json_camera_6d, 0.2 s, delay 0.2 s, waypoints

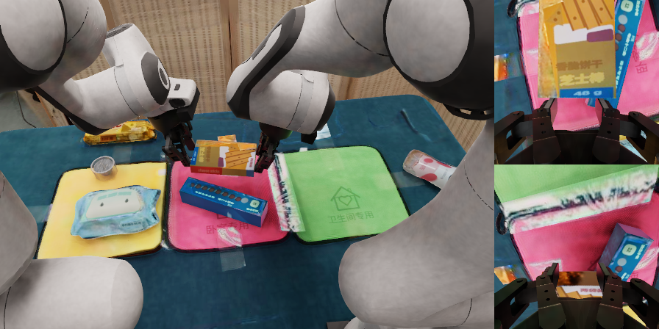R 32 -13 889, -27 62 74, -10 74 -66, 46. L -143 -28 904, 30 66 69, -10 74 -66, 47. Camera 771, -2 -66 -75
{"right": {"position": [0.032, -0.013, 0.889], "rotation": [0.958, 0.252, 0.138, -0.100, 0.742, -0.662], "gripper": 0.046}, "left": {"position": [-0.143, -0.028, 0.904], "rotation": [0.949, -0.132, -0.285, -0.096, 0.742, -0.664], "gripper": 0.047}}

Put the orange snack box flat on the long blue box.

{"right": {"position": [0.023, 0.009, 0.870], "rotation": [0.956, 0.258, 0.142, -0.104, 0.745, -0.659], "gripper": 0.047}, "left": {"position": [-0.132, -0.006, 0.884], "rotation": [0.947, -0.137, -0.291, -0.096, 0.743, -0.662], "gripper": 0.047}}
